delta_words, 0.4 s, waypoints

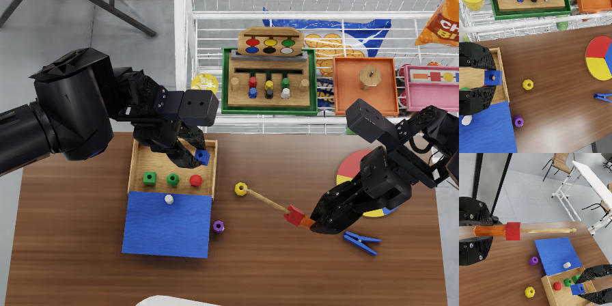R 143 874 160, -65 66 -37, 8 54 84, 16. L -56 944 298, 41 90 -13, -24 -3 -97, 22. Camera 1070, 0 95 31, 100 0 0

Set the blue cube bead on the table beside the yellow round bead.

R right 0 close 16 L right 6 up 52 near 29 tipnear 8 ccw 1 tipright 19 close 22
